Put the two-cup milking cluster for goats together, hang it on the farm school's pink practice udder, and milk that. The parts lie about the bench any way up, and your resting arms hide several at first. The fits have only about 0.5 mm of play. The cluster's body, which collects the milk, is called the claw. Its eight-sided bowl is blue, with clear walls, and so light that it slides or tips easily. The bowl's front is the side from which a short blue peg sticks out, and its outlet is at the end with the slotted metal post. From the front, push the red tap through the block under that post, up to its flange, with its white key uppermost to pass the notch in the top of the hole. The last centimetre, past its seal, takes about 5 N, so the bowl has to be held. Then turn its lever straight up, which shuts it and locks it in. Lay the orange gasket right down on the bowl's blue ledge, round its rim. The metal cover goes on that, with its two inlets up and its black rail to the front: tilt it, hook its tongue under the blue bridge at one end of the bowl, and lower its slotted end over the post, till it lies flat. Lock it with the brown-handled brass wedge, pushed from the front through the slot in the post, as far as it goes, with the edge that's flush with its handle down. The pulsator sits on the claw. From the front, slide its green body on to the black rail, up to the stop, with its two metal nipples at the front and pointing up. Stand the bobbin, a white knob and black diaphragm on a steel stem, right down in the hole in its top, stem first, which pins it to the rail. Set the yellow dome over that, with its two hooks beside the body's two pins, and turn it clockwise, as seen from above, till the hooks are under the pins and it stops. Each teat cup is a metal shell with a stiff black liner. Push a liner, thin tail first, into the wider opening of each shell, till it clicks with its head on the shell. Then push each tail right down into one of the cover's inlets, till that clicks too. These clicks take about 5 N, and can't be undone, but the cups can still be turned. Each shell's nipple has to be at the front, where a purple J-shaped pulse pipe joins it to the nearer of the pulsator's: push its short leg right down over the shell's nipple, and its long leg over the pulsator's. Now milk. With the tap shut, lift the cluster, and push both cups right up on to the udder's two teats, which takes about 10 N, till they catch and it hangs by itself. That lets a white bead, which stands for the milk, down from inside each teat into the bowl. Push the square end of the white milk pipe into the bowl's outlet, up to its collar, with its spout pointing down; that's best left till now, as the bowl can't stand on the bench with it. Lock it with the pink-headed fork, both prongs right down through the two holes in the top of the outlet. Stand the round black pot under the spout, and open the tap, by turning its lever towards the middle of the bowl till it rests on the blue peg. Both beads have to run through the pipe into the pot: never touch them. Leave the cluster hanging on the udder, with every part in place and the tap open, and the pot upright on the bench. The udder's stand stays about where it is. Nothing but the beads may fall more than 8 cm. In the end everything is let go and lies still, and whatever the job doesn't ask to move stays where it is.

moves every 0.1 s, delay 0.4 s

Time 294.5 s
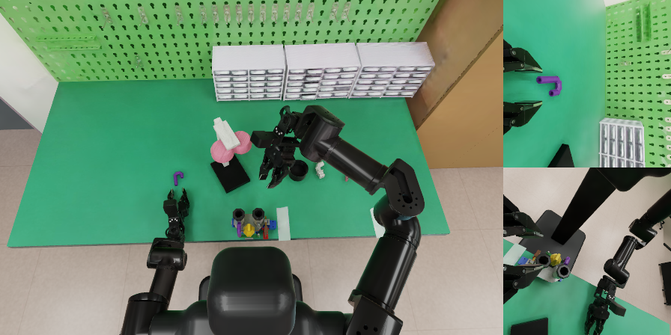C563 R511723351463577448448529580037e587676314 L421802378486527595599500515039e424755245

R501499502 L496501505500497500500
L497500503e495498506
L498501501e494498504
hold
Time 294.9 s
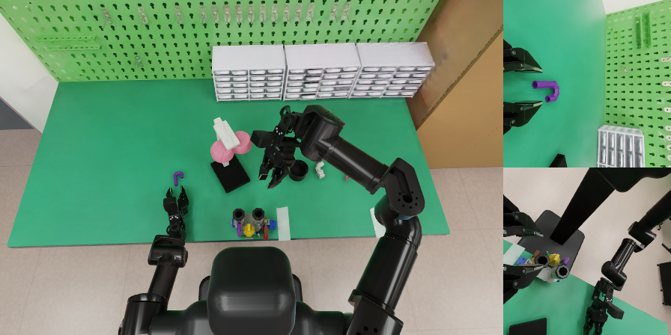C563 R512723351462577448448529580037e587675314 L419803381481526595598500519039e423755249

hold
hold
hold
hold
